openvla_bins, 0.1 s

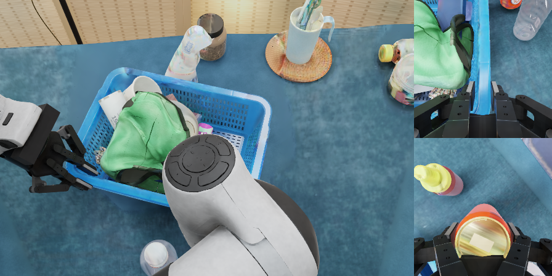R 30 198 645, 11 54 83, -63 69 -36, 58. L -224 71 720, 57 50 65, -27 86 -43, 19. Camera 784, 0 -46 -89

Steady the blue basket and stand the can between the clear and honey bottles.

128 128 128 128 128 128 55 128 128 128 128 128 128 0
